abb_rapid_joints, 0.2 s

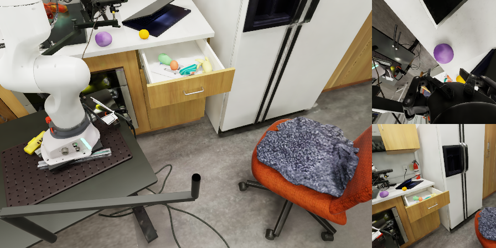R joints 61 13 5 -112 -19 115 125, 287 480 252, 18 -24 -95, 76 65 -2, 87. Camera 84 -683 829, 32 54 -78, 86 -51 0
MoveAbsJ [60.6,13.4,4.8,-112.1,-18.9,114.9,125.2], vmax, fine, tool0;
g_MoveTo 87.4;

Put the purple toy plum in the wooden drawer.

MoveAbsJ [61.4,13.3,5.3,-112.6,-19.4,116.1,127.1], vmax, fine, tool0;
